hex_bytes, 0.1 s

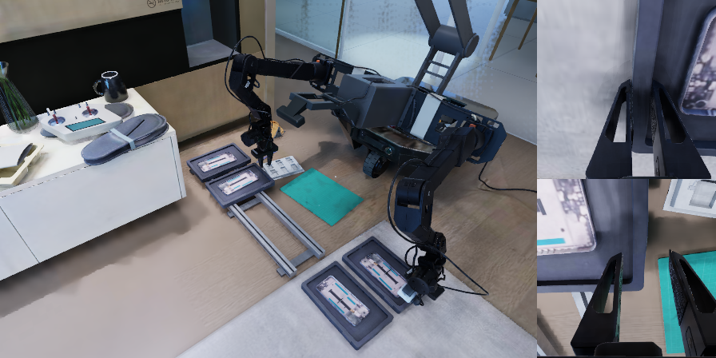R -15 912 1145, 1 100 1, 84 -1 54, 33. L 466 985 573, 0 100 0, -58 0 81, 10. Camera 1024, 0 66 75, 100 0 0

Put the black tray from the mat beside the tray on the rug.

800800800800800800AAD800800800800800800FFF
